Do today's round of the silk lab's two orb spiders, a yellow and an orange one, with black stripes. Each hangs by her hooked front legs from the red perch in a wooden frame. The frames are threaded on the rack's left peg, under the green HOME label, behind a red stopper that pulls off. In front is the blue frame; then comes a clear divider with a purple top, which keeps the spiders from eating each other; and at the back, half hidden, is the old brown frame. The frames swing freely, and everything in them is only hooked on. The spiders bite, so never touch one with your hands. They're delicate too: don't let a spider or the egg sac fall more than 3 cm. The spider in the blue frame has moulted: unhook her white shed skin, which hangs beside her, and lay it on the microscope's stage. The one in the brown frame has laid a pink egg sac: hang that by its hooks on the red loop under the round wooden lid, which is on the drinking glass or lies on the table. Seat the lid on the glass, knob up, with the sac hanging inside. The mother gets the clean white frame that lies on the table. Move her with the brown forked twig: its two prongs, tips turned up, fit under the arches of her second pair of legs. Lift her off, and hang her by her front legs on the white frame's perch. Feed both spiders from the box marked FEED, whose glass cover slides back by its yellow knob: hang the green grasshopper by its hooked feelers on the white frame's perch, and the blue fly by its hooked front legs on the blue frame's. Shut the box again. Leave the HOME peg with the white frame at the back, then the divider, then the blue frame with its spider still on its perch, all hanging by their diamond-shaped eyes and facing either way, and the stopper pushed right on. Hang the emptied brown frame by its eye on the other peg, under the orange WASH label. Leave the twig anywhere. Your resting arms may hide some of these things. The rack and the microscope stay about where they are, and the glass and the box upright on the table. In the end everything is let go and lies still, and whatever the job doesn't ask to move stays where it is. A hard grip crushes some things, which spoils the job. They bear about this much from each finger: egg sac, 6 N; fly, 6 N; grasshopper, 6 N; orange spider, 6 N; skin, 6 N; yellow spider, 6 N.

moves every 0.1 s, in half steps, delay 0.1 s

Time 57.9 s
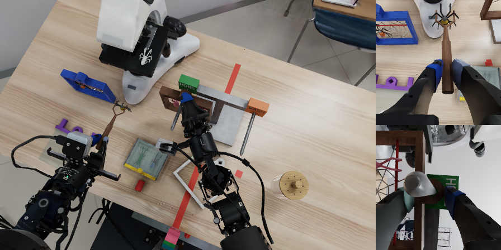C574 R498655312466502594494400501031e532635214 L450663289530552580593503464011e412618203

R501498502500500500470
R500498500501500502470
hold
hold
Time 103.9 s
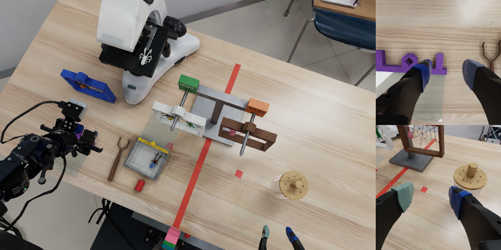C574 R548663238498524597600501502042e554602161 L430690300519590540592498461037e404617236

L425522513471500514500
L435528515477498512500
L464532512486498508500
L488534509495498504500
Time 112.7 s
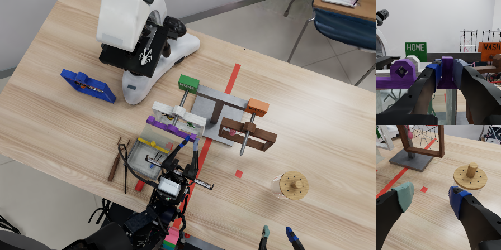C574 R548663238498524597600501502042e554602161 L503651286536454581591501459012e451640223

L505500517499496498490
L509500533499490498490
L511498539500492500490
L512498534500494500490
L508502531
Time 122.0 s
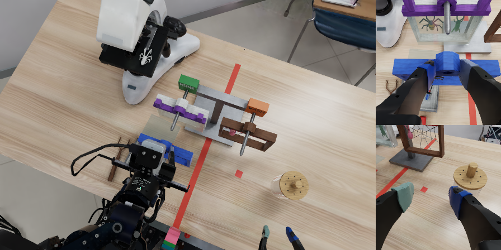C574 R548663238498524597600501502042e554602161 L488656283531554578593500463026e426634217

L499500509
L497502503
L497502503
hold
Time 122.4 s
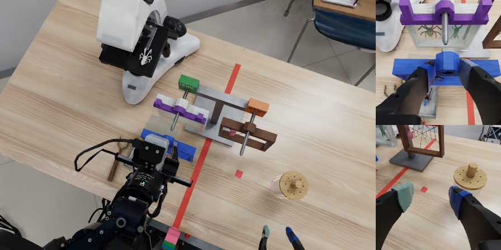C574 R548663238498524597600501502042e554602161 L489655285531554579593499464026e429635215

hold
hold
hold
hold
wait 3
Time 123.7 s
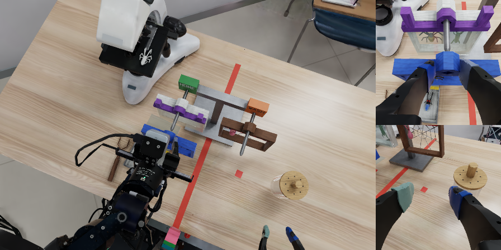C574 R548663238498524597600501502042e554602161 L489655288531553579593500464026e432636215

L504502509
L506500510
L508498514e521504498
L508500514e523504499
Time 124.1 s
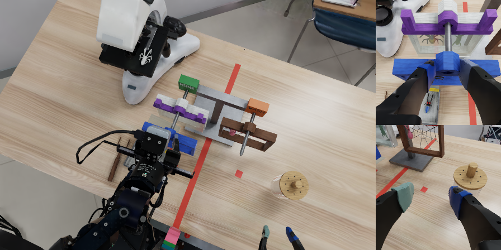C574 R548663238498524597600501502042e554602161 L490655290531553579593500464026e435636214

L504500511
L503500507
L503500503
hold
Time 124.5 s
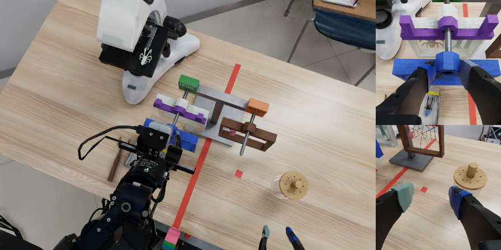C574 R548663238498524597600501502042e554602161 L490655292530553579593500464026e437637214

hold
hold
L508500514499500498490
L514500529
L516498539
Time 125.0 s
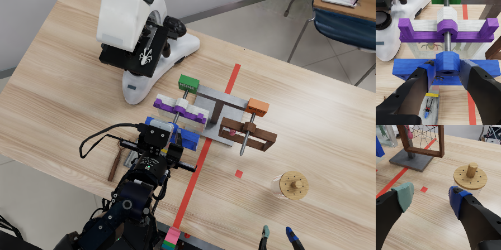C574 R548663238498524597600501502042e554602161 L491655293531553579593499464026e438638216

L516498541
L510500526
L504500509
L502500499499500498519
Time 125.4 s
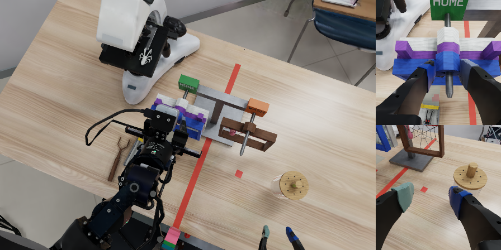C574 R548663238498524597600501502042e554602161 L493655300530553579593499464026e442639221

L500500500499500498519
L500500500499500498516
hold
hold
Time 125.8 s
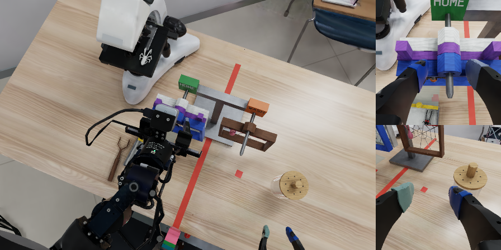C574 R548663238498524597600501502042e554602161 L493655300531553579594499465044e442639221

hold
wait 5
L495482487
L491466473
L488480464497502503500
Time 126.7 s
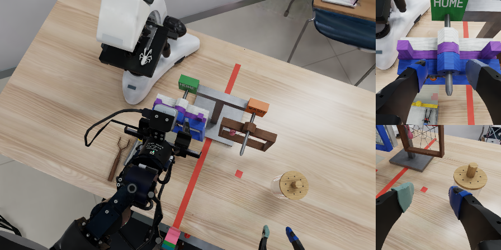C574 R548663238498524597600501502042e554602161 L493653298531553579594498465044e441639220

L486506460493504503500
L480544456486508508494
L481566452482510509494
L474590446479512513495
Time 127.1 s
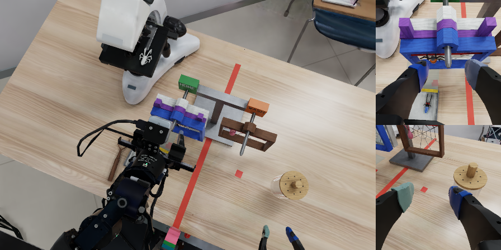C574 R548663238498524597600501502042e554602161 L490656291532559574592498462041e437637216

L468604442475514514500
L456612449471516518500
L449612460469516519500
L443604475471516518491
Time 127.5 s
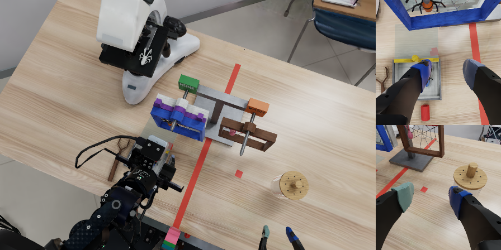C574 R548663238498524597600501502042e554602161 L484675280534574558588498452038e430634213

L440598485471516518491
L456576498473510519495
L475556501477504518500
L494526502488502507500
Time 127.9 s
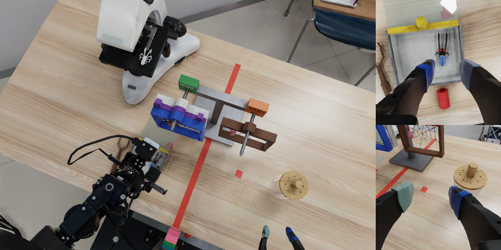C574 R548663238498524597600501502042e554602161 L475693278528587539583497445029e427634217

L498510501
L499504498
hold
hold
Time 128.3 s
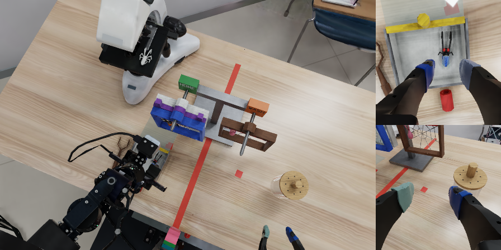C574 R548663238498524597600501502042e554602161 L474695278527589536583497445029e428635220

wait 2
L501504497492500507495
L500508496484500513495
L504510500480500514493
L503514501477500518495
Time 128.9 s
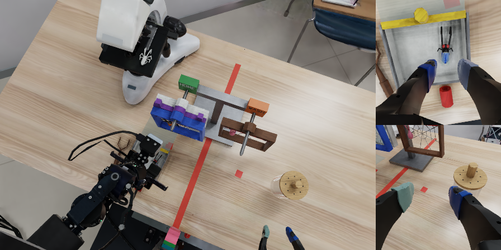C574 R548663238498524597600501502042e554602161 L474696277522593528583497445024e429637223

L503518501481500516500
L503522501486500512500
L501526497492500507500
L500528500
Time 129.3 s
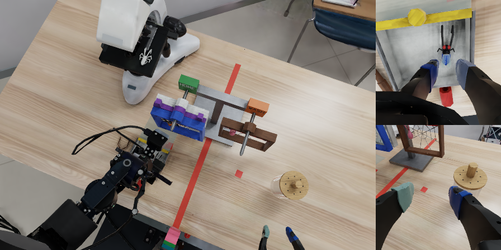C574 R548663238498524597600501502042e554602161 L474700277512598516583499445021e434638229

L499518498
L502506499
L504500500500500500492
L503500501500500500492
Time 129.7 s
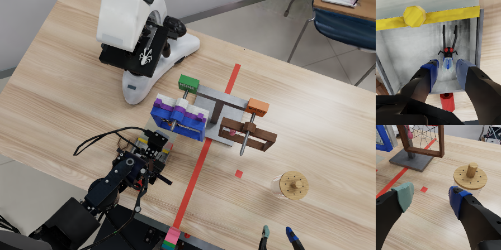C574 R548663238498524597600501502042e554602161 L474703277511598515584499445019e435639229

L502500499500500500495
hold
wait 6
L499476498
L498454494
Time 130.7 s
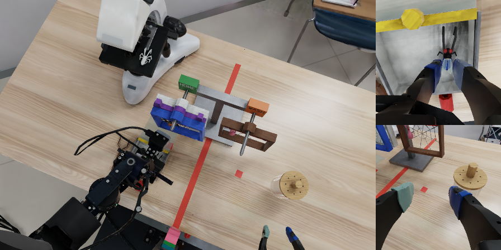C574 R548663238498524597600501502042e554602161 L475702277511598515584499445014e435639229

L505442502515500490500
L509444507528498484500
L512460508531496481500
L515470511533496480500
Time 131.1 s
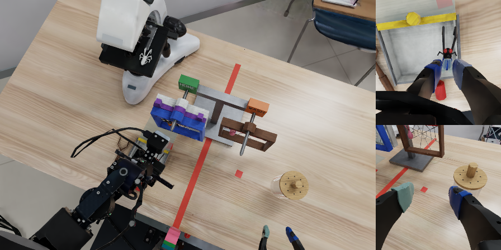C574 R548663238498524597600501502042e554602161 L478692277519595526583498445014e432637224

L511478511531494481500
L514480509529496482500
L514480509531496481500
L518480508531496481500
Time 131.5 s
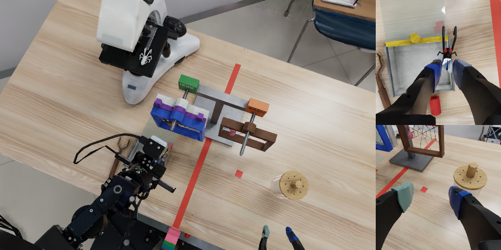C574 R548663238498524597600501502042e554602161 L481687279531582548585499447014e429635217

L517482506529496482500
L519482505529496482500
L517486504529496482500
L517486504529496480500
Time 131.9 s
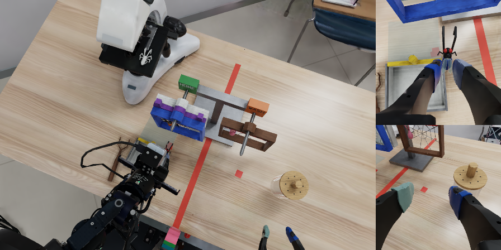C574 R548663238498524597600501502042e554602161 L485682282540563566586499449014e429634211

L517488504529496482500
L517488504529496482500
L517488504527496483500
L517486506527496483500
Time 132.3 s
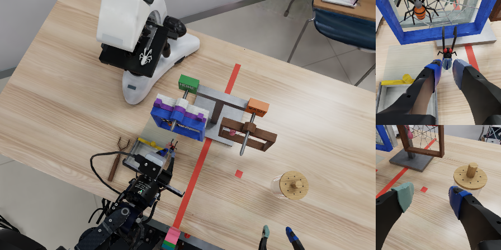C574 R548663238498524597600501502042e554602161 L489678283546540579587497451014e432634209

L521484509529498480500
L519484510531498481500e519514525
L519486510529496482500e519516531
L521486509529496482500
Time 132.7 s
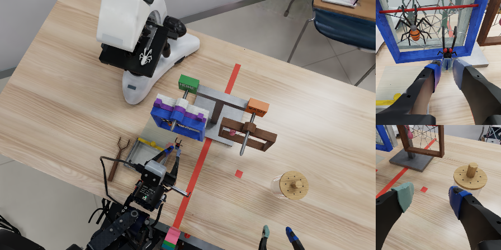C574 R548663238498524597600501502042e554602161 L493674285548514587588496452014e437636211

L519484510529496482500
L517486510529496482500
L513492516521496487500
L512498523512498491500
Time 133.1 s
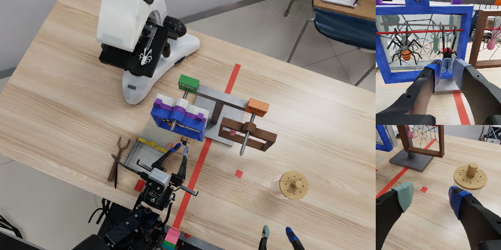C574 R548663238498524597600501502042e554602161 L498670286547489588588494452014e443639217

L503498518507498495500e506506530
L497502510e497502519
hold
L495502504
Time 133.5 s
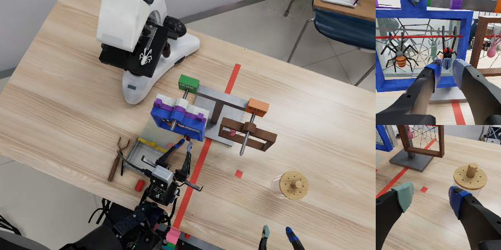C574 R548663238498524597600501502042e554602161 L500670288546484588588493453014e446640221

L495500504
L495500504
L494500502
L496500501
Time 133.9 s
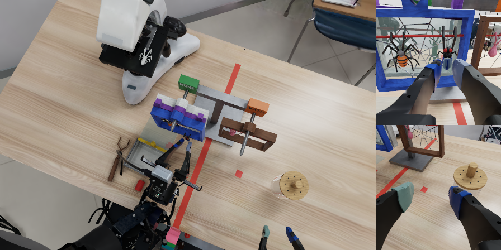C574 R548663238498524597600501502042e554602161 L499670289545484588588493453014e446640221

hold
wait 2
L502500510498492501500
L506502519496486500500
L512500530497490499500
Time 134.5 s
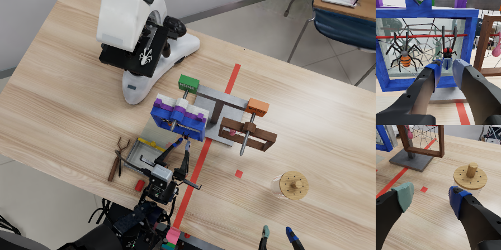C574 R548663238498524597600501502042e554602161 L499670290543484589589494456014e446640222

L513500533
L507502523
L504502509e499502513
L503514501e504500516
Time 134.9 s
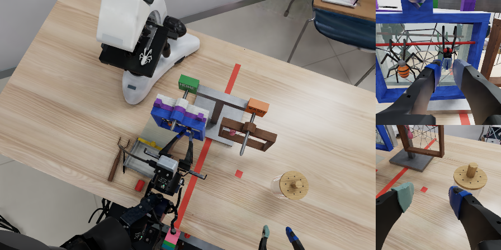C574 R548663238498524597600501502042e554602161 L500670295540485591591493459014e450640225

L507524497
L504522499
L506510498
L504502499497500499509
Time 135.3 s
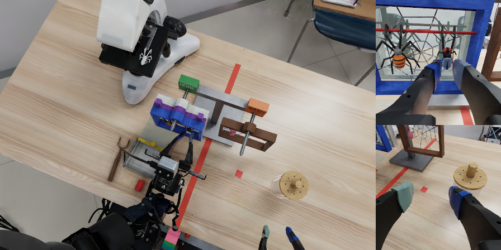C574 R548663238498524597600501502042e554602161 L500673295540485590591494459014e452640228

L502500499497500499509
L502500499497500499506
hold
hold
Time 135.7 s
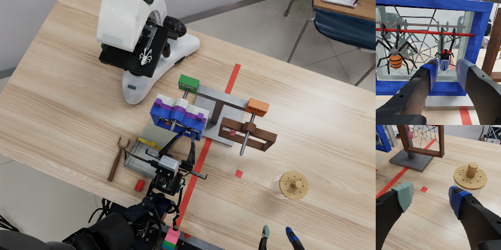C574 R548663238498524597600501502042e554602161 L501673295540485590591494459022e452640228

hold
hold
hold
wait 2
L492500480
